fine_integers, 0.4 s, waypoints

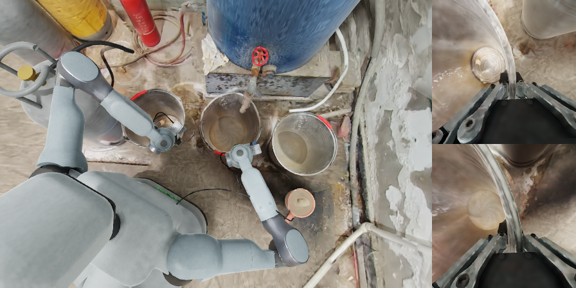R 422 -217 250, 21 2 -98, -67 -72 -16, 8. L 334 117 253, 23 12 -96, -19 -97 -17, 7. Camera 225 -186 1325, 16 9 -98, 49 -87 0
42220,-21686,25013,-28122,11224,-2873,844,33353,11691,25338,-29604,3200,-3334,713

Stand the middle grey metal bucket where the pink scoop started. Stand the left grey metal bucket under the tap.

41046,-22597,30027,-28012,11206,-2982,0,33127,10739,30753,-28762,3865,-3532,0
